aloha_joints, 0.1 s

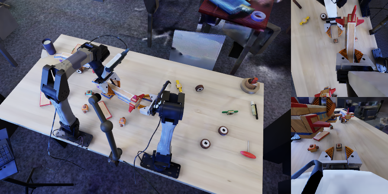R joints 7 114 32 44 -71 -34, 307 -35 41, 14 97 -22, 99 -15 -2, 51. L joints -8 98 84 -83 36 99, 264 100 163, -17 -56 -81, -96 27 2, 31. Camera -246 -248 1037, 51 17 -85, 32 -95 0
[-0.139, 1.710, 1.473, -1.442, 0.623, 1.720, 0.33, 0.123, 1.989, 0.564, 0.777, -1.234, -0.598, 0.53]

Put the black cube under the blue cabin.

[-0.139, 1.710, 1.473, -1.442, 0.623, 1.720, 0.00, 0.124, 1.793, 0.577, 0.314, -1.129, -0.664, 0.53]
